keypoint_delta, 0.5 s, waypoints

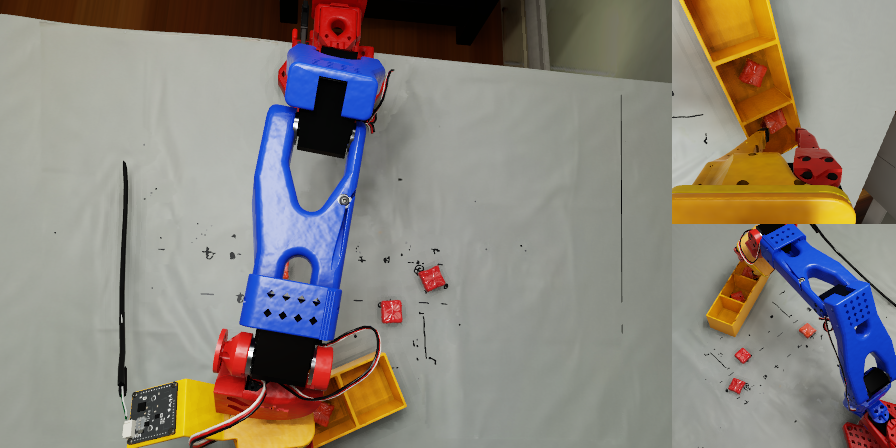R -13 415 -84, -7 90 -42, 10 -41 -90, 23. Camera 464, 10 97 22, 100 -10 0

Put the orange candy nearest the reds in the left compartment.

R498472530501509530503507505
